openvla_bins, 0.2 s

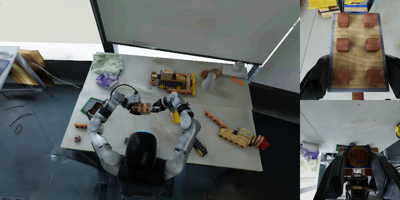R 21 52 1079, -64 35 68, -7 86 -51, 30. L -59 51 1084, 73 37 58, -4 87 -50, 63. Camera 1107, 0 -51 -86

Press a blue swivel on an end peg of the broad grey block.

129 127 128 128 129 128 161 127 128 128 128 128 128 71
